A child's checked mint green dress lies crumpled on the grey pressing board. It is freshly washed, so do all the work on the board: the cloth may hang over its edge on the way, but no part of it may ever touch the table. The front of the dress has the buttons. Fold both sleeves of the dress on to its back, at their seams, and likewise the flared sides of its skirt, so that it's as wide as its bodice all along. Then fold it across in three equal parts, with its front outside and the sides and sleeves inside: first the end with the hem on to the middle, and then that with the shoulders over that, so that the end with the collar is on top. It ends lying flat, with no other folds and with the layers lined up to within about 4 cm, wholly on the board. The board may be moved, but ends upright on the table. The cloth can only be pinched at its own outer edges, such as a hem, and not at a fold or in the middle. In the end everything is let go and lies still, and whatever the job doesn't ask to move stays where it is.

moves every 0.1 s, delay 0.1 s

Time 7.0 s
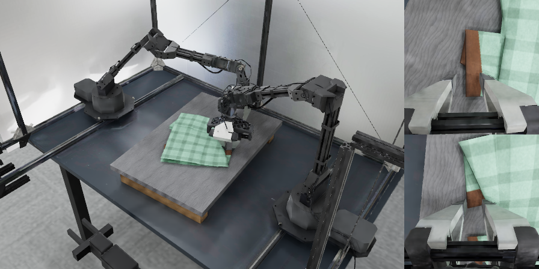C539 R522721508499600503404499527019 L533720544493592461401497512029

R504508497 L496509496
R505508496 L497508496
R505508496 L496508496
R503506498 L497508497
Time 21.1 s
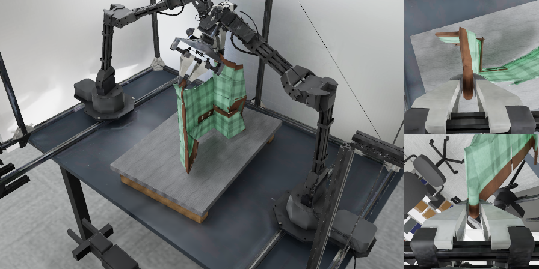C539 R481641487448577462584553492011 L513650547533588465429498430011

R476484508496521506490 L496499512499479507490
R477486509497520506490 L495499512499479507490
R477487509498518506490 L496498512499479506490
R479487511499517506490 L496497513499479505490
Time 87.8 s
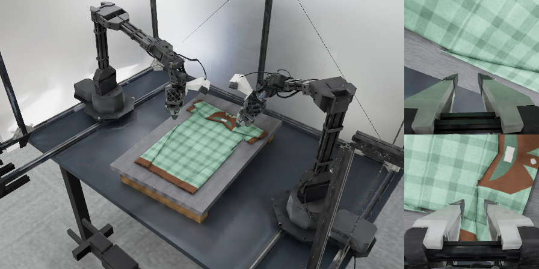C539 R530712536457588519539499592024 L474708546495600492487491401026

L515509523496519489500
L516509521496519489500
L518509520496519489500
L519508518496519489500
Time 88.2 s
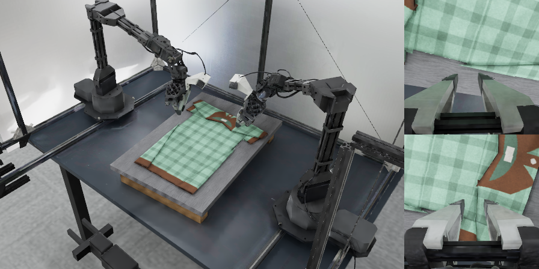C539 R530712536457588519539499592024 L480709553506599485463488408026

L521509516496519489500
L522509516496519489500
L522509515496519490500
L522509515495518490500
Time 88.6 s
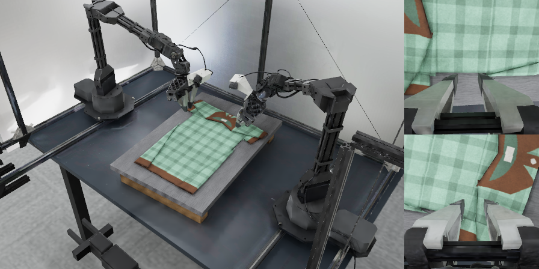C539 R530712536457588519539499592024 L487709558515596476439490421026

L522509514495517491500
L520510513496515492500
L514512509497511495500
L512514508498509496500
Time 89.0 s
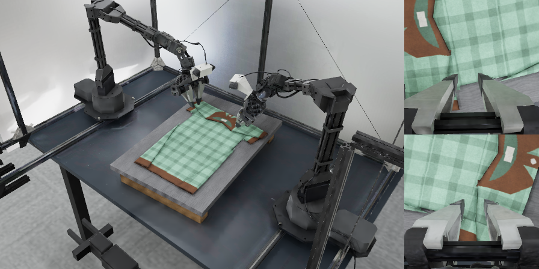C539 R530712536457588519539499592024 L494708562521592466424493435026

L510514507498509497500
L509514507499508498500
L508514506499506499500
L507513505499505499500
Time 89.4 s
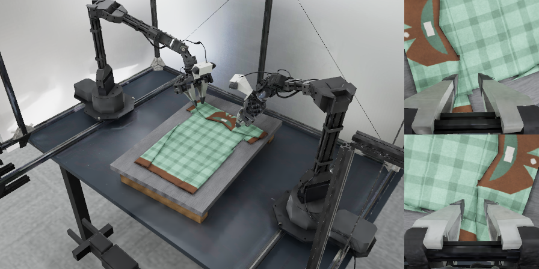C539 R530712536457588519539499592024 L497709564522589461418496443026

L508512505499506499500
L509512506499506498500
L508512505500504499500
L506510503
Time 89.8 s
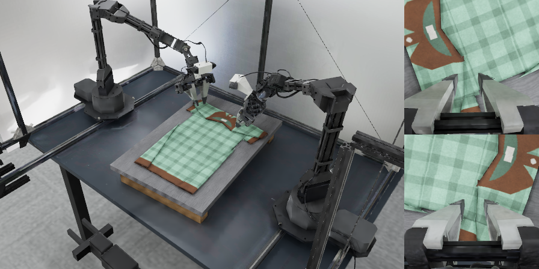C539 R530712536457588519539499592024 L499709566522588458414497449026

L504509501
L504509501
L504509501
L503510501
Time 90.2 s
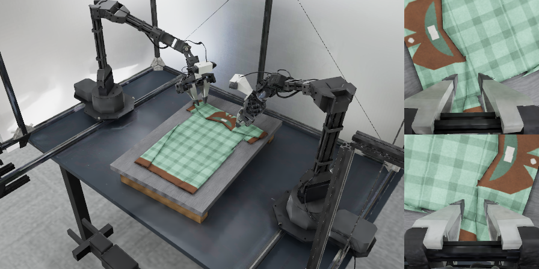C539 R530712536457588519539499592024 L499710566522588458414497449026

L503507501
L501504501
hold
hold
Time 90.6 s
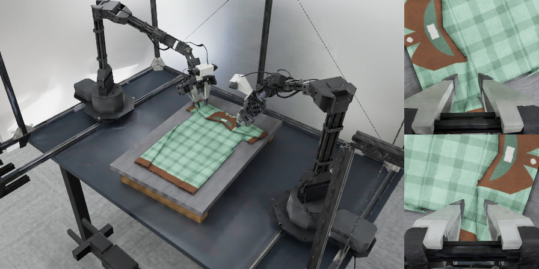C539 R530712536457588519539499592024 L500712566522588458414497449026

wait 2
R501507504500503499500 L503507501
R503515507500506499500 L505514503500498500500
R503513506500505500500 L503512503
R503515502499503500500 L501512502
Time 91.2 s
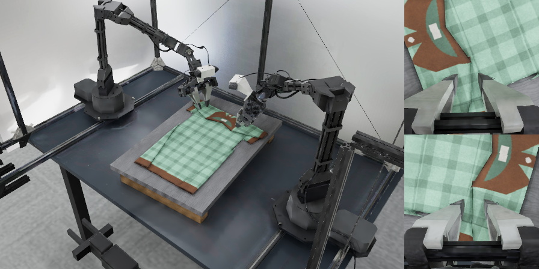C539 R531715538458588522543498590024 L502714566523588458415498448026

R502515499 L498515501
R502516499 L497517501
R502514498499502500500 L496515501
R502513498 L496512501
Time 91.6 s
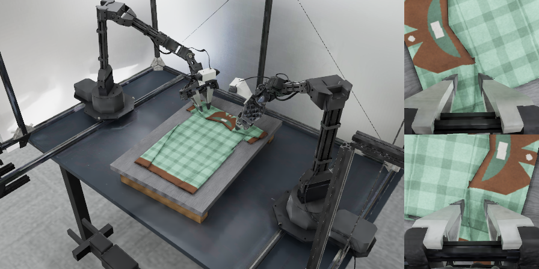C539 R531719539458588523544498590024 L503718567524588458415498448026

R502512498 L495512501
R502513497 L495512501
R502513496 L495512501
R502510496 L495510500
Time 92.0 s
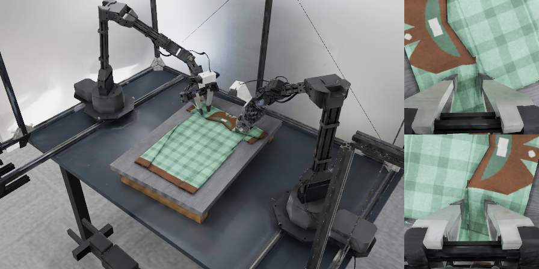C539 R531721539458588523545498589024 L503721567524588458415498448026

R502507497 L495507500
R502507496 L495505500
R502507495 L495504500
R502507496 L494505500
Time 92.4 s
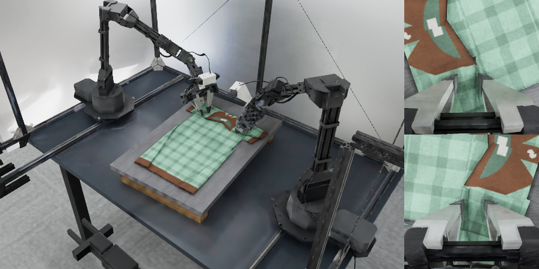C539 R531722539458587524545498589024 L503721567524588458415498448026

R502507495498500499475 L495504500500500501474
R502506496498499499475 L496503500500500501474
R502506496499499499486 L497504502501500501486
R503506497499500499489 L498503503501500501490
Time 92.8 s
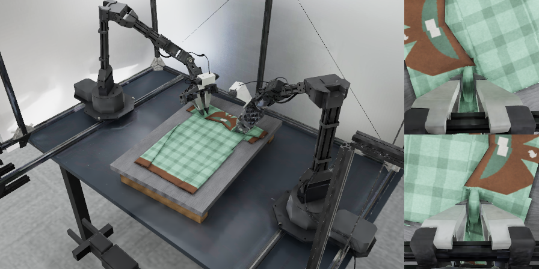C539 R530722539457587524545498589012 L502721566524588458415498448011

R503506497498500499489 L498503502500500501490
R503506497498500499489 L498503502500500501490
R503505497 L498502502
R503505497 L499502502
